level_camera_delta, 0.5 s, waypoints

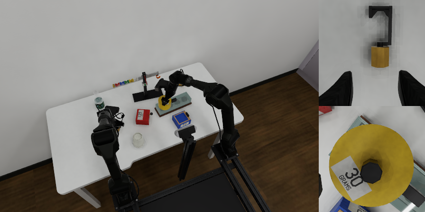R 52 1049 805, -18 98 9, 42 0 91, 96. L -270 1108 641, 3 97 25, 98 1 -17, 41. Camera 1181, 0 81 58, 100 0 0

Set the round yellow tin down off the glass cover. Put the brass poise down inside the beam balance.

R496500500500499501500 L500500500500500500499
